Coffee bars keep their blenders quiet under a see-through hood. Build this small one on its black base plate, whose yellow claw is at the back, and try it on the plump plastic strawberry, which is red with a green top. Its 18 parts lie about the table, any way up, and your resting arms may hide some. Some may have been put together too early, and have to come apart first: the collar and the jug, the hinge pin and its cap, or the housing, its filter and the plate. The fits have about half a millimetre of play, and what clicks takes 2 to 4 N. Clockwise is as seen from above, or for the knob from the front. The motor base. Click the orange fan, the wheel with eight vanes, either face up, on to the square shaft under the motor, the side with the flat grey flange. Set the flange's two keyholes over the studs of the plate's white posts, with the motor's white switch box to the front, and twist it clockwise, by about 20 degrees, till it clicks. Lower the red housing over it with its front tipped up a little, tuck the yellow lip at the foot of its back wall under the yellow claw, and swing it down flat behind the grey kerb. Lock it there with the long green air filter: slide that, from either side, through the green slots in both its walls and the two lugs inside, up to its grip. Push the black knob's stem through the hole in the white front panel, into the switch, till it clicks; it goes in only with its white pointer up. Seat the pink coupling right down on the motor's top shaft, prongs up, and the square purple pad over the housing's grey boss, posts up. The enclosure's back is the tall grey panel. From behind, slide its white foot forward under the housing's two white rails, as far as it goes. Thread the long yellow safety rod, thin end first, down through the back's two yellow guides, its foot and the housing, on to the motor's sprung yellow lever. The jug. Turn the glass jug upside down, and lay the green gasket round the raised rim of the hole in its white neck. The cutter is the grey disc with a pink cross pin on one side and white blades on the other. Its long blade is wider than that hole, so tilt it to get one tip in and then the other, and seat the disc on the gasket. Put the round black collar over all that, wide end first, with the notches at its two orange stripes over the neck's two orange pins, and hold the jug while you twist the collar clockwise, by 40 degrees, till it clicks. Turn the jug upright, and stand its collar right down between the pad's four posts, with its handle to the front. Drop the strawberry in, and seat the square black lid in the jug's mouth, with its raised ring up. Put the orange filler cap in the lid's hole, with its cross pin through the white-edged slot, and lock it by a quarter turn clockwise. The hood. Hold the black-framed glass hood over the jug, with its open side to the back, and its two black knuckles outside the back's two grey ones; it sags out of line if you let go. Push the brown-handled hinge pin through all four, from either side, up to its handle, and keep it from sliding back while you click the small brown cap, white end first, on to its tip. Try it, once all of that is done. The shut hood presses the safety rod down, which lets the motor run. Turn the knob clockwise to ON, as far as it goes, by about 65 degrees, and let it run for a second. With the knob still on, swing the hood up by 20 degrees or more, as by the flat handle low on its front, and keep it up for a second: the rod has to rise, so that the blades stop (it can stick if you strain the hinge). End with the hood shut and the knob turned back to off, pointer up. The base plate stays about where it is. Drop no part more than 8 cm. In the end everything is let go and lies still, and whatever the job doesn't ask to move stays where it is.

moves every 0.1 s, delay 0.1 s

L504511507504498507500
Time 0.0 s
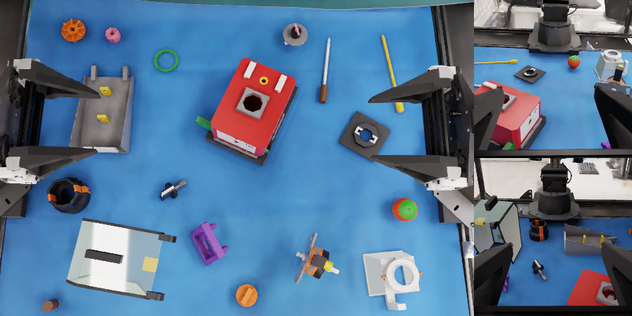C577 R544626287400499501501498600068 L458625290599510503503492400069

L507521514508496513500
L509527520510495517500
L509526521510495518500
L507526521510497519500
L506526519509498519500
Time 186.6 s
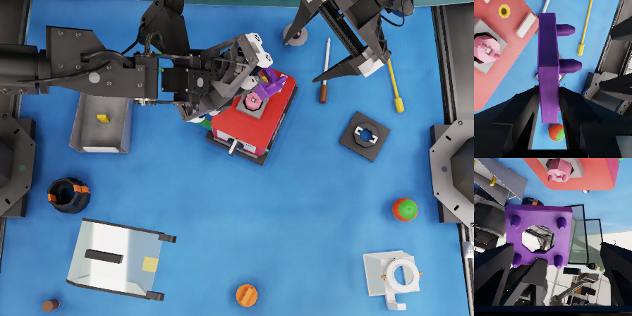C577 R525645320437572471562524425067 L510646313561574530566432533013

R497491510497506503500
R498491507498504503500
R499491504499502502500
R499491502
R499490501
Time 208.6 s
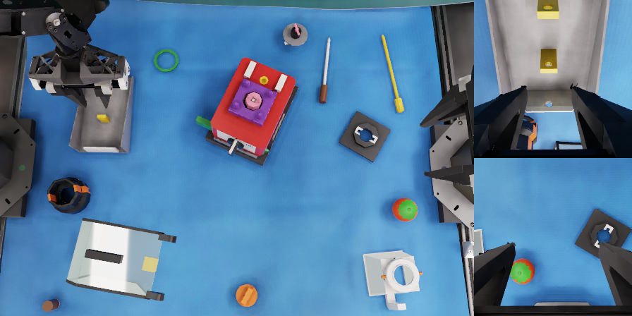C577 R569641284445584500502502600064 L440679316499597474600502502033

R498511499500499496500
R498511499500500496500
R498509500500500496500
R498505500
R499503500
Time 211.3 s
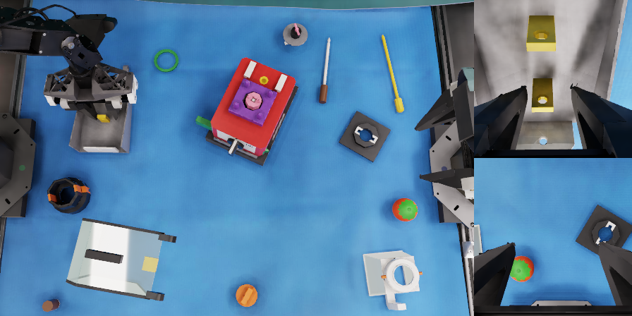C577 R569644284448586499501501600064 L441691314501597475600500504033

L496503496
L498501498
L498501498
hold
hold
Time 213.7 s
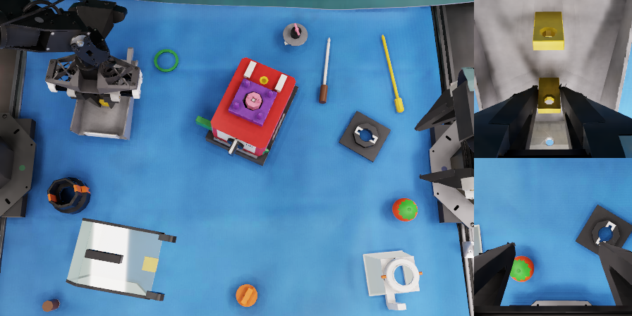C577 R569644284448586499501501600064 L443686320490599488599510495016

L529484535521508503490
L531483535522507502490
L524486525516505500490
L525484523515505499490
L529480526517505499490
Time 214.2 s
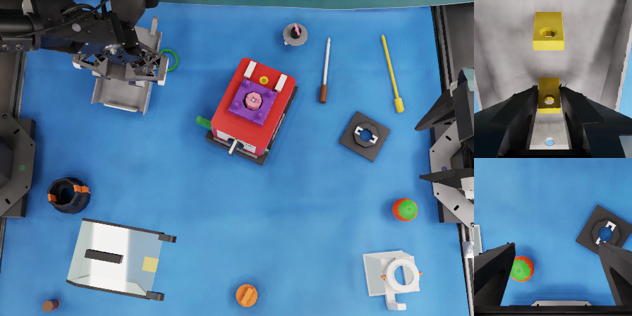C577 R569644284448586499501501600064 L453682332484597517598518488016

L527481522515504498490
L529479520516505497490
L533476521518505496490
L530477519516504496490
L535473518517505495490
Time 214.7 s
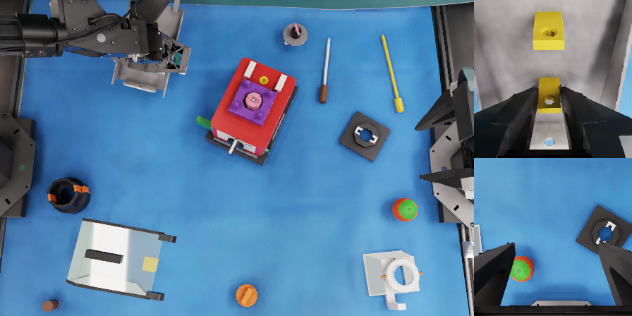C577 R569644284448586499501501600064 L464676340486591539597521485016

L540469520520505494490
L548462519523506492490
L550459516523507491490
L550459512523507489490
L550459509522507488490
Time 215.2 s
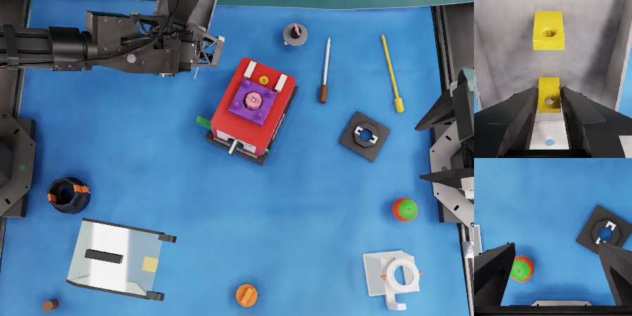C577 R569644284448586499501501600064 L480666346497577563597518483016

L549465506521507488490
L548469502520507488490
L536475501515505490490
L537478497514507489490
L540480496514508487490
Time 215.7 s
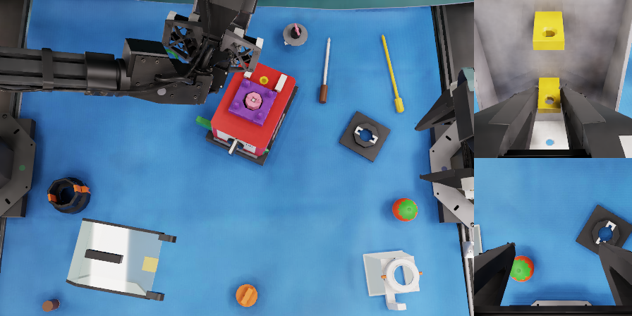C577 R569644284448586499501501600064 L498659346512558580597511478016

L536482495512507489490
L535482491511508490490
L532482491510507489490
L530483491509507490490
L526483492508507491490
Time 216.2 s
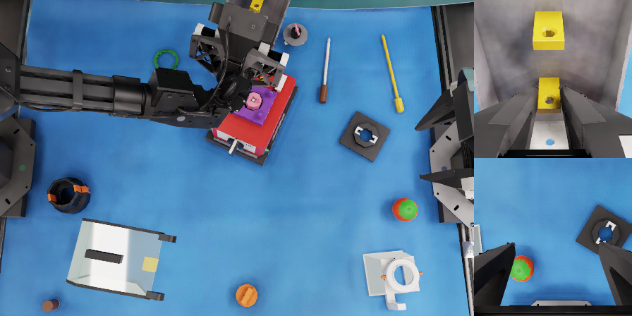C577 R569644284448586499501501600064 L510658343526544586595504470016

L519482495506505492490
L517482496505504493490
L515481496504503493490
L514482495504503493490
L514482495503503493490
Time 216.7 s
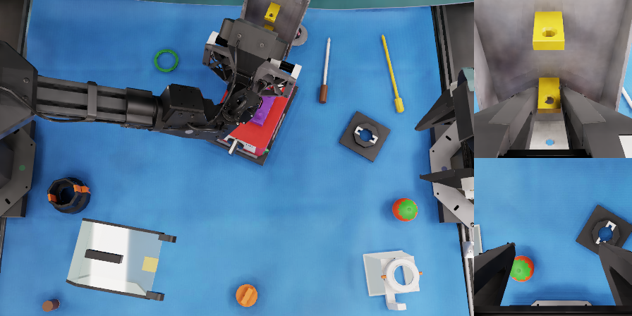C577 R569644284448586499501501600064 L516659340533538587593501464016

L514483494503504494490
L515482492503504493490
L516482491503504492490
L514482491502504493490
L513482490501504493490
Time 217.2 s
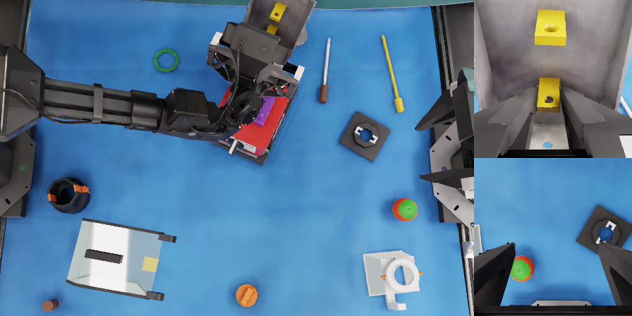C577 R569644284448586499501501600064 L518659341534534587593501463016

L512481490500503494490
L511482490500503494490
L511482490500503494490
L511482490501503494490
L511482490501503494490
L510483490501503495490
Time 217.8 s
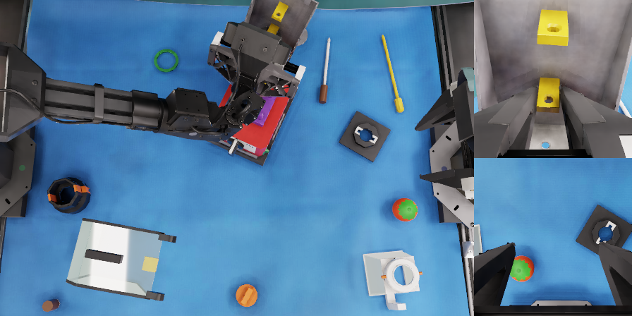C577 R569644284448586499501501600064 L518659341535534587593500463016

L510483490501503495490
L510484490501503495490
L510484490501503495490
L508486491500503496490
L506487492500503496490
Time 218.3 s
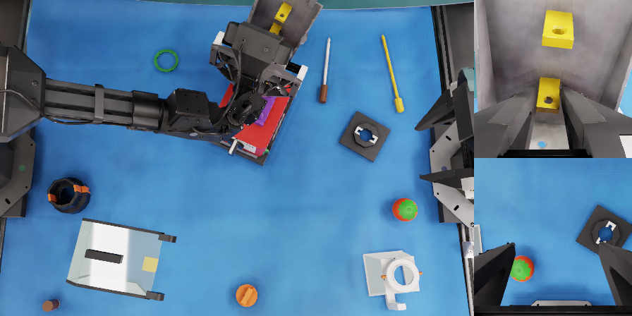C577 R569644284448586499501501600064 L519657340536533587593499462016

L506489492500502496490
L506489492500502496490
L505489493500502497490
L507489490500501493490
L508489488499500489490
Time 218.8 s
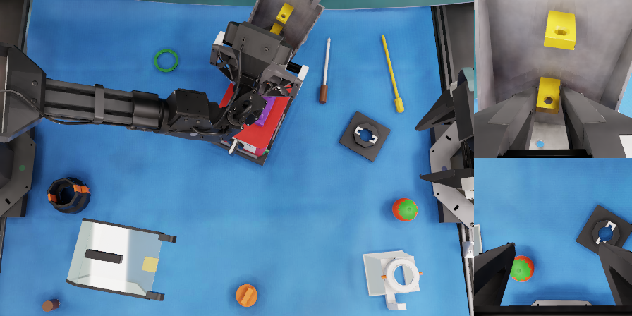C577 R569644284448586499501501600064 L520657340536533587593498462016

L509490487500499489490
L508493488500499490490
L508496488500499490490
L506499491499498491490
L503501495500499496490
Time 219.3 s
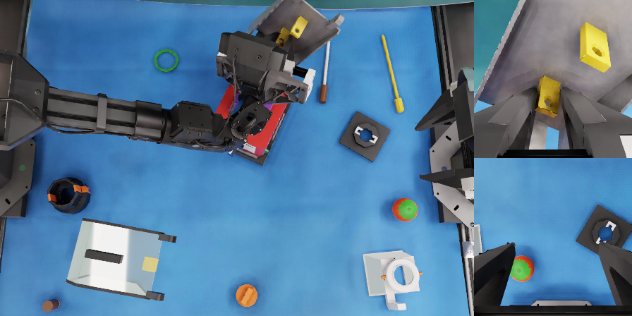C577 R569644284448586499501501600064 L523654336540528587592482464016

L501502498
L499502502
L497501504
L497501506
L497501506
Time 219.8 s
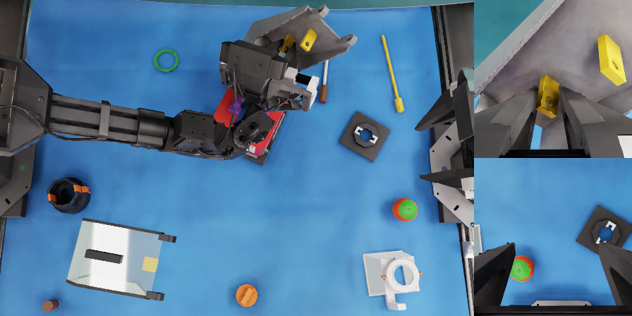C577 R569644284448586499501501600064 L524654333542527587591479463015

L497501506
L497502506
L497501506
L498500505
L498500504
L498500504
L498500503
L498500503
L499500502
hold
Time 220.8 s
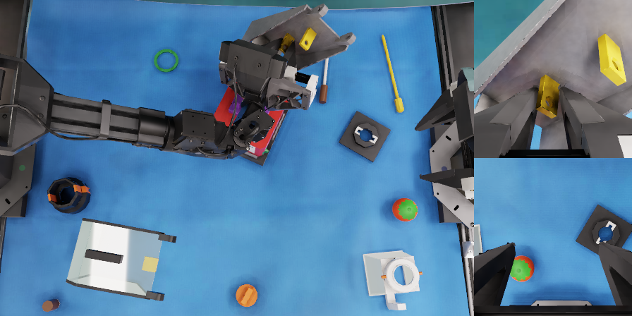C577 R569644284448586499501501600064 L524655334541527587591479464015

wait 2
L499502501
L498503502
L498504502500499501490
L497505503
L497506503
L497506503499499502490
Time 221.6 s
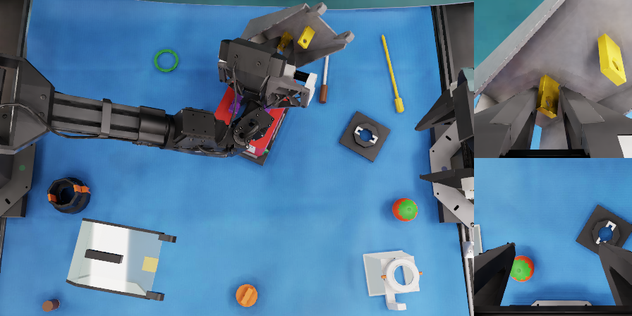C577 R569644284448586499501501600064 L523655335540527588591480465015

L496508502
L500500500500500500490
L500500500
hold
hold
L499503501
L498504502499499501490
L498505503
L498506503
L500500500500500500490
L500500500
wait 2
L499502502
L497505503500499501490
L496507504
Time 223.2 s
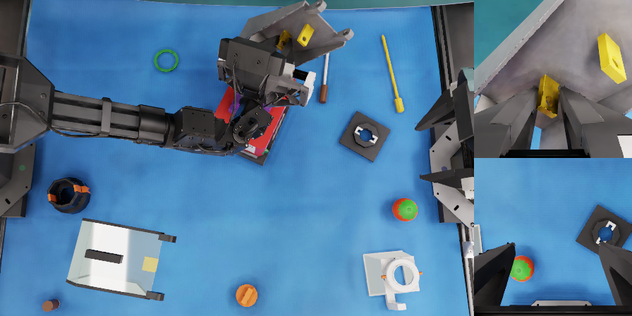C577 R569644284448586499501501600064 L523655335539526588592481465015

L496507504
L496508504499499502490
L497509503
L497509502
L497510502
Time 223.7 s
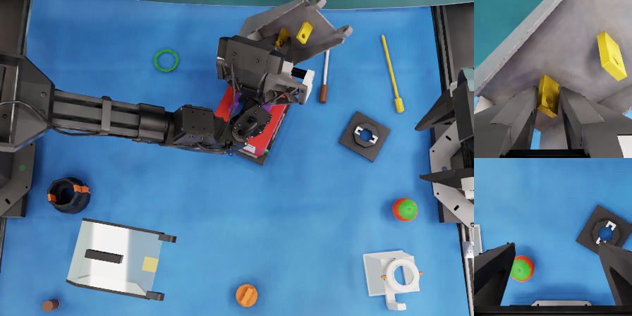C577 R569644284448586499501501600064 L522656336539526588592481465015

L498511499
L498512496498499503490
L498512496498500502490
L500500500500500500490
L500500500
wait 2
L500503499
L500504500
L500505500
L500505500
L500506501499500501490
L500507501
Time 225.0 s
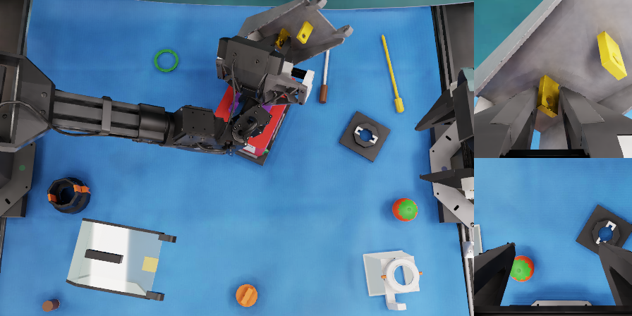C577 R569644284448586499501501600064 L522656336539526588592482465015

L499508501
L500509501498499501490
L500510501
L500510502
L499511501498499502490
L499513501498499503490
L499513501498499503490
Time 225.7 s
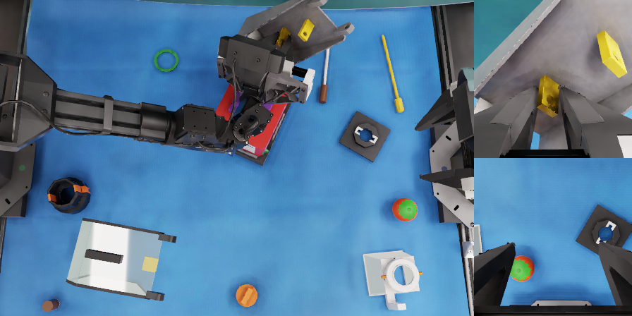C577 R569644284448586499501501600064 L523656337539526589592481465015

L499514501498500502490
L498514501497499502490
L498516501497499503490
L498515500498499503490
L498515499498500503490
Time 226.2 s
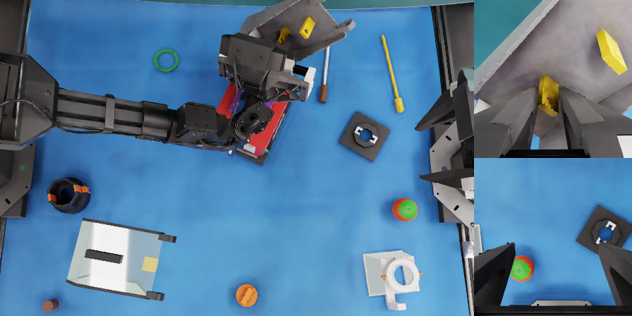C577 R569644284448586499501501600064 L523656338538526589592481466015

L498514499498500503490
L498514499498500503490
L498515498498500503490
L497514498498500503490
L498514498498500503490
L498514498498500503490
L498514498498500503490
L498514498498500503490
L497514498498500503490
L497514498498499503490
L497514498498499503490
L497514495498500503490
L496514492498500503490
L496514489498501503490
L495514489498501503490
L495514486498501503490
L495514485498501503490
L495514483498501503490
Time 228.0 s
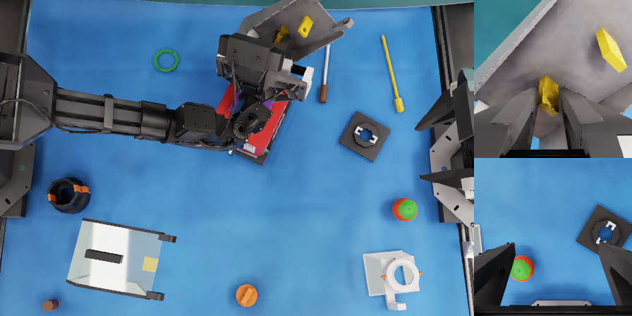C577 R569644284448586499501501600064 L522656338538526589592482466014

L495514482498501502490
L496514481498501502490
L496514481498502503490
L497514480497502503490
L497515479497502502490
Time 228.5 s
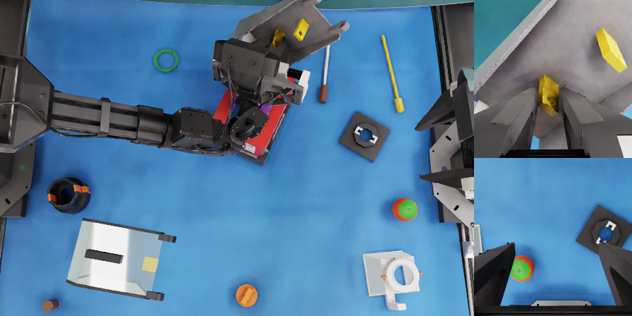C577 R569644284448586499501501600064 L520656336537525589593482467014

L496515479497502502490
L496515479498502502490
L496515479498502503490
L496516481498502503490
L500500500500500500490
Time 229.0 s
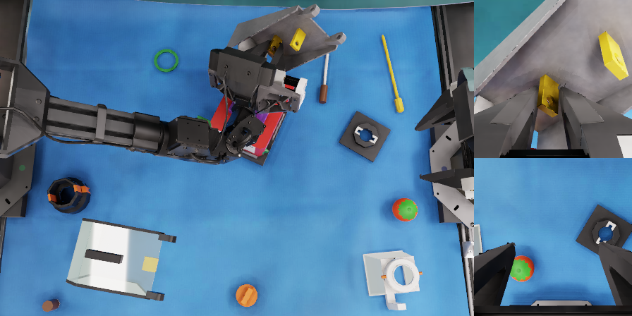C577 R569644284448586499501501600064 L519656333537524590592482467014

L500500500
L500503498
L500503497
L500504497
L501505497
L501506497
L501507497498501501490
L502507498
L502509498
L502509498
L502510498
L502512498498501502490
L502511498497501502490
L501513499497501502490
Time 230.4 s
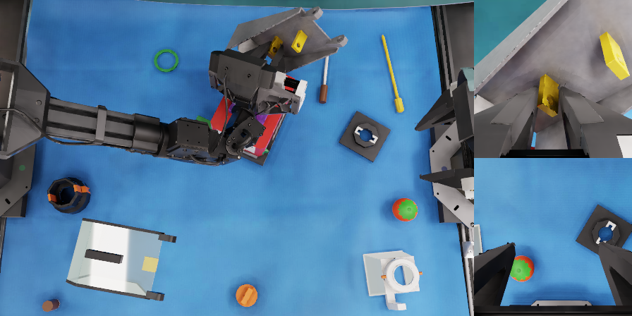C577 R569644284448586499501501600064 L520656333538524589592482465014

L501513498497500502490
L501514498497500502490
L501515498497500502490
L500515498497500502490
L499515499497500502490
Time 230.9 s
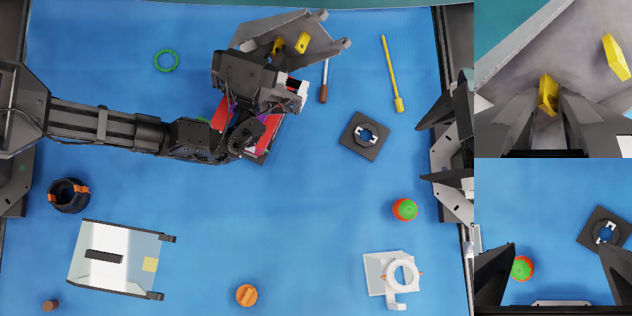C577 R569644284448586499501501600064 L520656333539524589592482465014

L499515499498500502490
L498515499498500502490
L498514499497500502490
L497515499497499502490
L497514499497499502490
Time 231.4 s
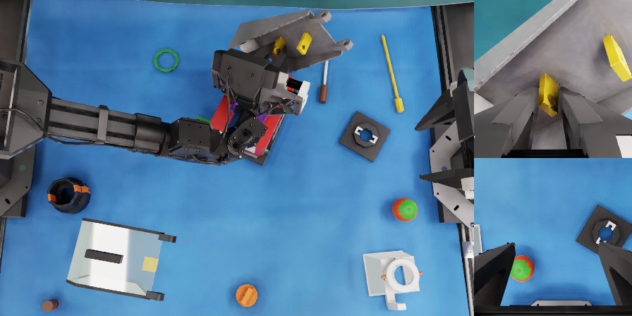C577 R569644284448586499501501600064 L521656333540524589592482464013

L497514499497499502490
L497514499497499502490
L497514499497499502490
L497514499497499502490
L496514496497499502490
L495515494497500502490
L494515491497500502490
L494515490497500503490
L494515489497500503490
L494514487497500503490
L493515487497500503490
L493515486498500503490
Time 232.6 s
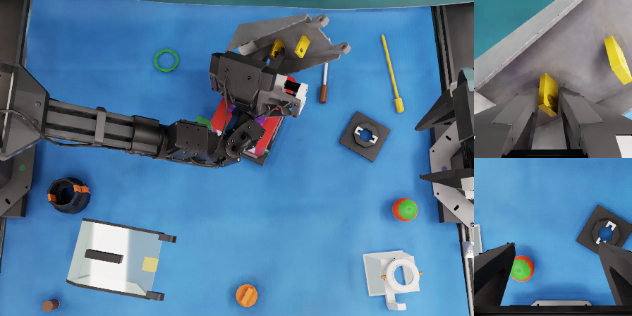C577 R569644284448586499501501600064 L520656331539524589592482465013

L493514485498500502490
L494515483497501502490
L494515483497501502490
L494515483497501503490
L494515484498501503490
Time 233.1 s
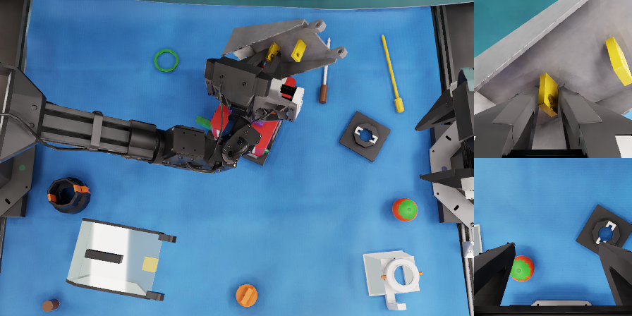C577 R569644284448586499501501600064 L518656330538524589592481465013

L500500500500500500490
L500500500
L499503499
L500503498
L500504498
L500505498
L500506498
L500507498499500502490
L500509498
L501509498
L501510499
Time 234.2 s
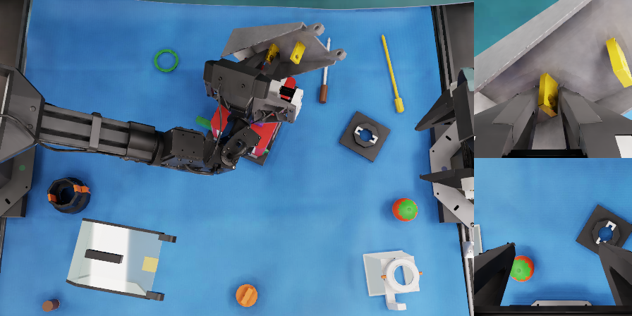C577 R569644284448586499501501600064 L518656329539524589592481465013

L500511499498500502490
L500512498498501502490
L500512499498500503490
L500513498497500503490
L500514498498500503490
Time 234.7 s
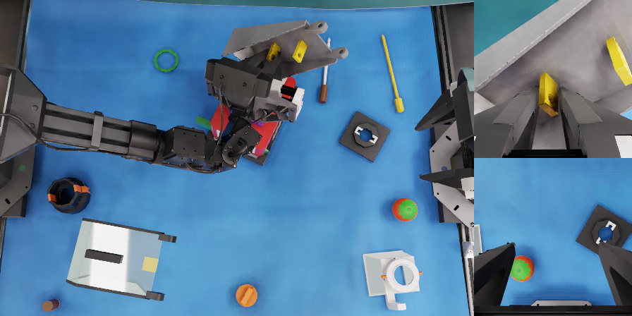C577 R569644284448586499501501600064 L519656330539524589592482465013

L500514498497500503490
L499515498497500503490
L499515497498500503490
L498515498498499502490
L498515498498499502490
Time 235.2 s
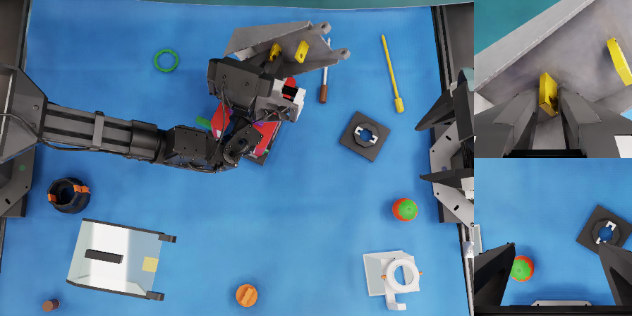C577 R569644284448586499501501600064 L519656330539524589592482464012

L498514498497499502490
L497514498497499502490
L497514499497499502490
L497514499497499502490
L497514499497499502490
L497514499497499502490
L497514499497499502490
L496514496497499502490
L494514493497500503490
L494514490497500503490
L493514491497500503490
L493514489497500503490
L493514487497500502490
L492514486498500502490
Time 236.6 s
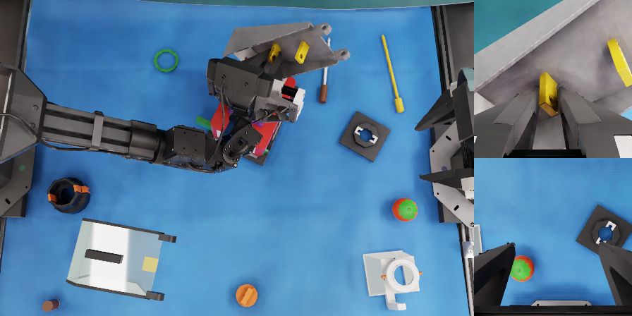C577 R569644284448586499501501600064 L519656330539524589592482464012

L492514483498500503490
L494515485498500503490
L494515488498500503490
L494515490498500503490
L495515490498500503490
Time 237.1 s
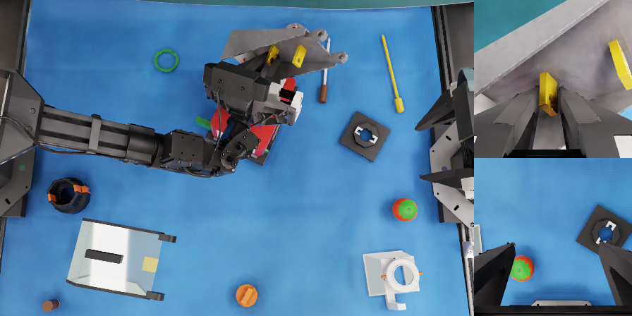C577 R569644284448586499501501600064 L518656328539523589592481465012

L495516491498500504490
L495516490498500504490
L495516490498500504490
L495516491498500504490
L496516491498500504490
L496516491497500504490
L496516491498501504514
L496516491497501503512
L496516491497500503509
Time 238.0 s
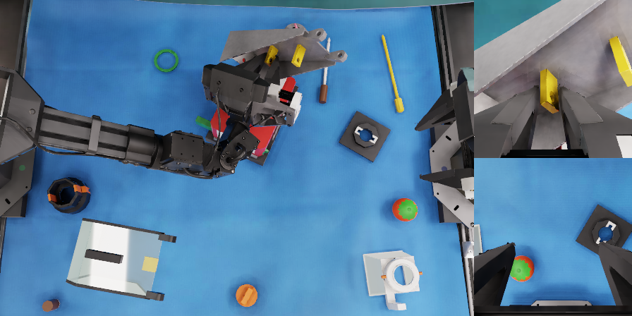C577 R569644284448586499501501600064 L517658328538525589592482466018

L500505493
L501501496
hold
hold
hold
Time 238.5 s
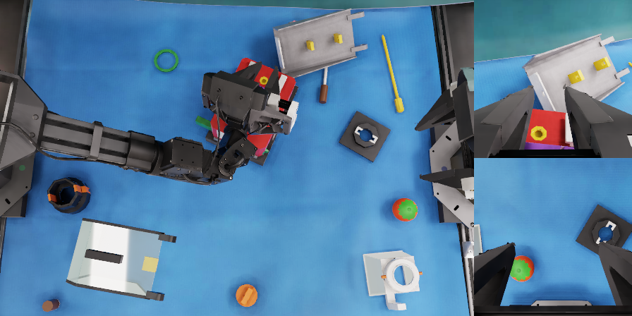C577 R569644284448586499501501600064 L516660326538527589592483466022

hold
hold
hold
hold
hold
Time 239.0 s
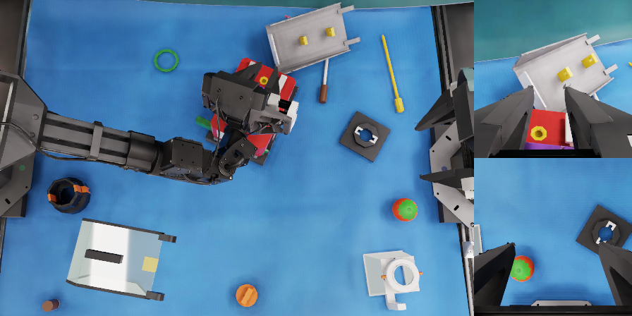C577 R569644284448586499501501600064 L516660326538527589592483466022

R496503498495504499469 L494497487
R493507496490507497469 L488493474
R492509496490508496481 L487491468
R490510496488510496500 L480484472497500504500
R488511495486511496500 L470480481495499509500
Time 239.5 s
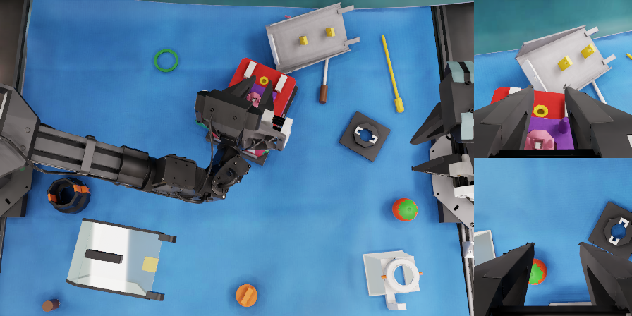C577 R567646282451587495508511599034 L513660318537527589593486465022

R490509497488510497500 L474481491496498507500
R490509499488510497500 L472483498494499509500
R488510498486512496500 L467485501492500514500
R491508499489509497500 L474486501493500510500
R490507500489510498500 L472488501491501509500
